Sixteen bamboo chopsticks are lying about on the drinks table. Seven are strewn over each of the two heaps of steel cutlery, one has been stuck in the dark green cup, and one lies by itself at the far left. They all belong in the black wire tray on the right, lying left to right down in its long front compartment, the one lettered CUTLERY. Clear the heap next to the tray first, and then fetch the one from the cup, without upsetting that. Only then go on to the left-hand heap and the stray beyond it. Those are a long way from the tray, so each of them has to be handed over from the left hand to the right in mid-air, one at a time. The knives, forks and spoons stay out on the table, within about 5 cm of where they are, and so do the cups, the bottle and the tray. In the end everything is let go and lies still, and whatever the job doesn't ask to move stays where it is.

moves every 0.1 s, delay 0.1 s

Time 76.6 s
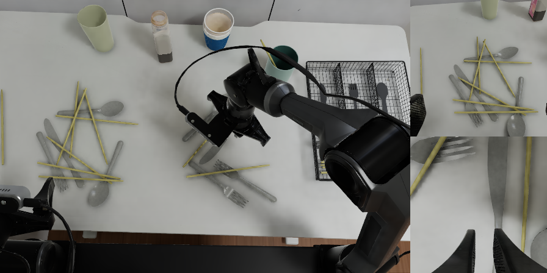C570 R522698324499600499426500567014 L426648286502554584600502497100

R474497501500497501500
R477496500
R481496500500499501500
R484496500
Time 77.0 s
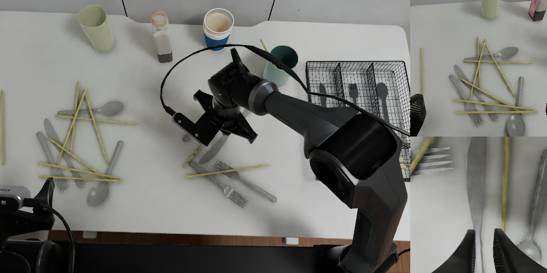C570 R515699325498600499423499564014 L426648286502554584600502497100

R485496499500499501500
R486495499
R486495499500499501500
R486495499
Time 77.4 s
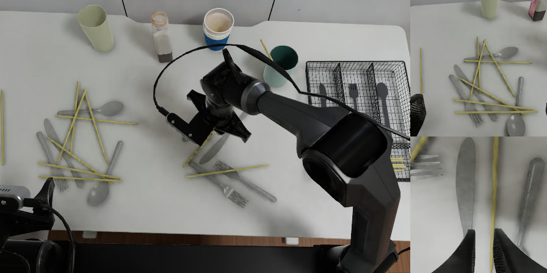C570 R512699326498600500422499563014 L426648286502554584600502497100

R488495499
R491495498
R494495498
R495495498
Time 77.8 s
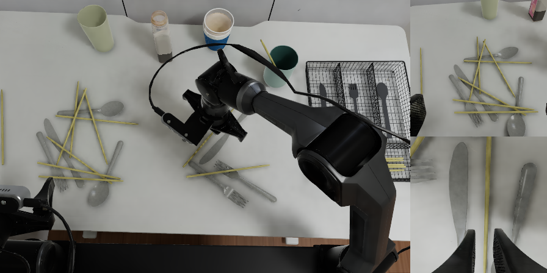C570 R510699326498600500422499562014 L426648286502554584600502497100

R495495498
R495495498
R495496499
R497497499
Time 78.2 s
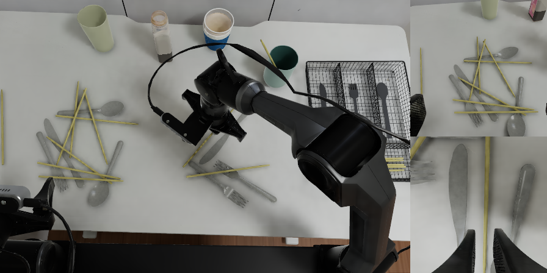C570 R509699326498600500422499562014 L426648286502554584600502497100

R498498499
hold
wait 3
R499514501500500501506
R498529502500500501506
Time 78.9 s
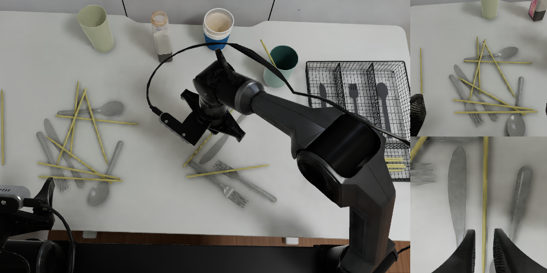C570 R509698326498600500422499563016 L426648286502554584600502497100

R499542502
R501548501
R502533500
R502518500
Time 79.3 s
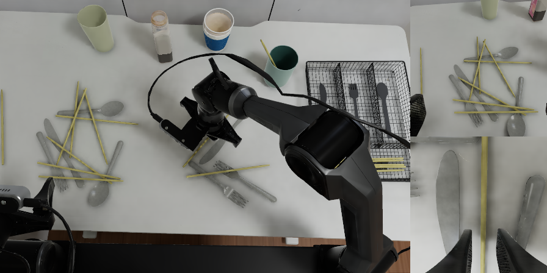C570 R508709326498600499422499563019 L426648286502554584600502497100

R502507501
R503505500
R503505500
R504505499
R503504499
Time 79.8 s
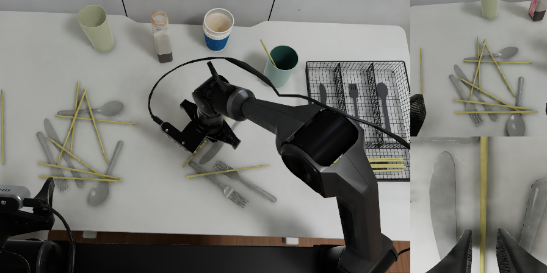C570 R508712326497600500422498563019 L426648286502554584600502497100

R502503500
R501502500500500500481
R501501501500500500481
R501500500500500500494
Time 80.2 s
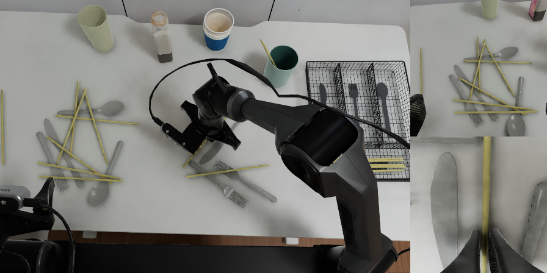C570 R508712326497600500422498563005 L426648286502554584600502497100

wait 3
R502496500
R502492500
R501479500
R500467501
R499456501
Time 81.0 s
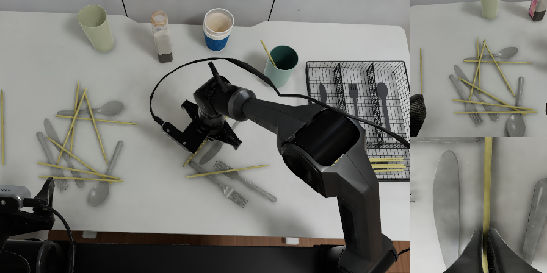C570 R509711325498600499422499563004 L426648286502554584600502497100

R497451503
R496463503
R496477502
R496487502
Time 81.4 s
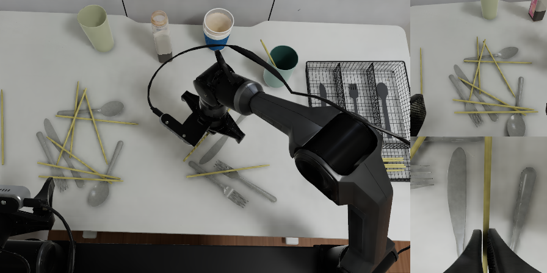C570 R509700326498600499422499563004 L426648286502554584600502497100

R496490502
R496491502
R498494501
R499497501
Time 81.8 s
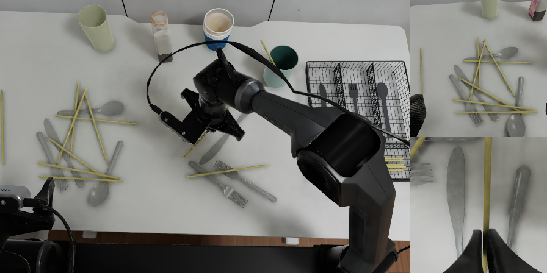C570 R509698326497600500422498563004 L426648286502554584600502497100

hold
hold
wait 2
R512500497500501499498
R525500494500503499498
